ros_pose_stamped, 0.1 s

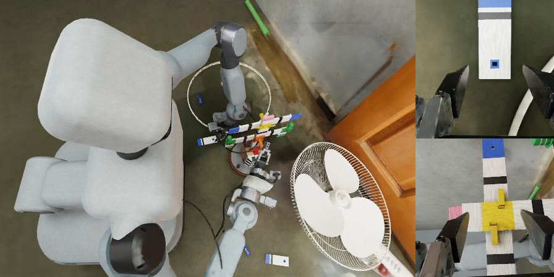R 400 140 447, 39 92 1, 0 1 -100, 57. L 211 329 49, -34 -7 -94, -19 98 0, 57. Camera 159 -190 1290, 1 38 -93, 100 -3 0
right_pose: {position: {x: 0.4001, y: 0.1397, z: 0.4472}, orientation: {x: -0.690, y: 0.142, z: -0.141, w: 0.696}}
right_gripper: {position: 0.0572}
left_pose: {position: {x: 0.2113, y: 0.3287, z: 0.0490}, orientation: {x: 0.094, y: -0.980, z: 0.018, w: 0.174}}
left_gripper: {position: 0.0568}

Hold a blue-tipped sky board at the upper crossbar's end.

right_pose: {position: {x: 0.3974, y: 0.1409, z: 0.4472}, orientation: {x: -0.690, y: 0.141, z: -0.139, w: 0.696}}
right_gripper: {position: 0.0583}
left_pose: {position: {x: 0.2101, y: 0.3292, z: 0.0427}, orientation: {x: 0.094, y: -0.980, z: 0.017, w: 0.173}}
left_gripper: {position: 0.0583}
